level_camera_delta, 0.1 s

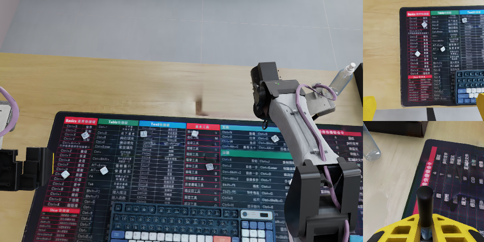R 332 754 407, 77 63 15, 19 0 -98, 9. L -279 539 212, 5 88 47, 100 -2 -5, 94. Camera 852, 1 88 47, 100 -1 0

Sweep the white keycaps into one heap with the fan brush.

R490518501502500500491 L500500500
